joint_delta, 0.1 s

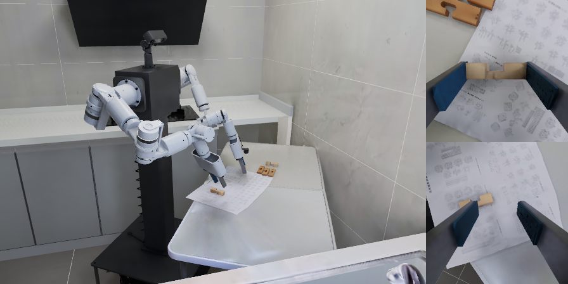R joints -26 64 14 -97 63 67 7, 416 -140 88, 23 40 -89, 87 -50 0, 49. L joints -118 -105 155 -86 1 109 -83, 459 140 49, 32 11 -94, 31 -95 0, 69. Camera 846 -1413 778, -32 88 -34, 94 34 0

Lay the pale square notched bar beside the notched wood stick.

R502501502499501498499498 L496522525463470479581488
